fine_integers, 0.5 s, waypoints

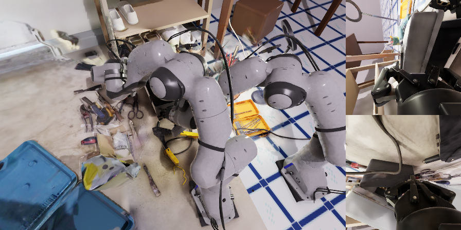R 471 371 66, 72 35 -60, -43 90 0, 0. L 618 373 200, 25 -86 -45, -11 43 -90, 89. Camera -261 474 1056, 57 -13 -81, -23 -97 0
47123,37061,6570,-4962,21725,2458,0,61828,37349,20000,-3449,25202,-15585,8861

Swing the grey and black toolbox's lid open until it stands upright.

49961,36472,7330,-4717,21459,2202,22,62296,29579,25014,-2834,28318,-9719,8838
